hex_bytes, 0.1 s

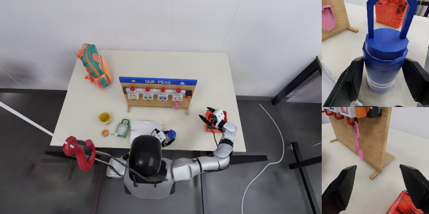R 259 910 435, -67 21 71, 72 -2 69, 62. L 70 1013 327, 83 26 49, 52 -1 -86, 50. Camera 1069, 1 89 46, 100 -1 0

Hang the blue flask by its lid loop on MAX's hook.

80080080080080080037E7FE7F87FB800800800E7E
